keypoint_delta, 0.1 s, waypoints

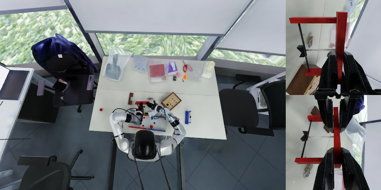R 49 973 254, -76 44 47, -20 -86 47, 10. L 3 985 257, 18 42 89, -20 -87 45, 10. Camera 1122, 1 95 32, 100 -1 0

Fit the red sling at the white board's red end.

R500500500503512494497489506 L500501499503512494499495502
